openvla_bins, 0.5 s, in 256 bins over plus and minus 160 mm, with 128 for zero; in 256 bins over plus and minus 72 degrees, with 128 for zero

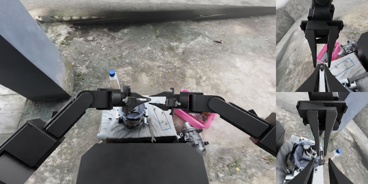R 57 32 508, -93 -4 36, 4 -100 1, 26. L 32 31 496, 94 4 33, -4 100 0, 8. Base. Camera 934, 1 -50 -87

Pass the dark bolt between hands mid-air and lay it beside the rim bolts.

138 123 128 127 131 135 69 115 129 130 124 124 124 0 128 128 128
